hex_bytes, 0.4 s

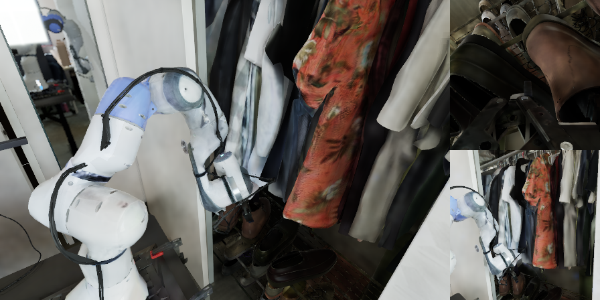R 104 830 787, 33 94 10, -12 -6 99, 48. Camera 737, 0 54 84, 100 0 0

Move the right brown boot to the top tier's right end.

8077F98047F58047F0EE1
